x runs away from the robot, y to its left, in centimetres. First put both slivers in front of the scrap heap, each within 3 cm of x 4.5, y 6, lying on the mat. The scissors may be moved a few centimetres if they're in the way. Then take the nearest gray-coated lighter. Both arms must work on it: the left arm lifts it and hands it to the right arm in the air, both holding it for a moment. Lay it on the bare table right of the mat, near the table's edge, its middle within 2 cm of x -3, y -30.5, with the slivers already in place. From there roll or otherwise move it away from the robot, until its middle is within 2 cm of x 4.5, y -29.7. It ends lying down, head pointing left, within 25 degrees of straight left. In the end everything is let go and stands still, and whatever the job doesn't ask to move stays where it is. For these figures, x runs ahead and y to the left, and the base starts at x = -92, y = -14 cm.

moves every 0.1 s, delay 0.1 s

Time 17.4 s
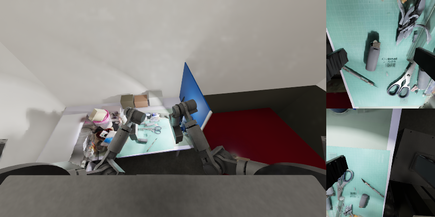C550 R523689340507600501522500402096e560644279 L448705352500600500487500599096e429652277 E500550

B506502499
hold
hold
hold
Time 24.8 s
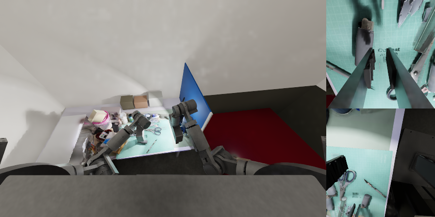C550 R523689340507600501522500402096e560644280 L463715353500600500490500600018e417655288 E500550

L526506501
L512509501
L504506500e495501505
Le493502505
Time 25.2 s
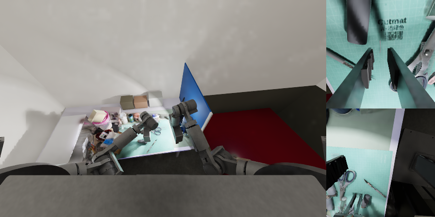C550 R523689340507600501522500402096e560644280 L471718353500600500491500600019e422651290 E500550

hold
hold
hold
L500504500500500500488
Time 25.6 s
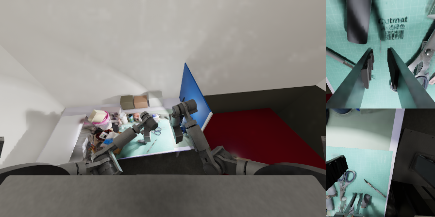C550 R523689340507600501522500402096e560644280 L471718353500600500491500600019e421651291 E500550

L500508500500500500488
L499510500
L499511500
L500508500e492502505
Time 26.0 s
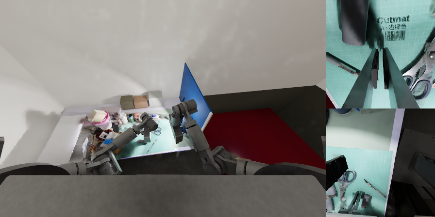C550 R523689340507600501522500402096e560644280 L471721353500600500491500600006e420652292 E500550

L500506500e492502505
L498504501
L499502500
hold
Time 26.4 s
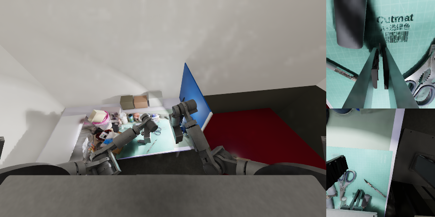C550 R523689340507600501522500402096e560644280 L471723353500600500491500600006e418652293 E500550

hold
L500501499500500500494
L500501499500500500494
hold
hold
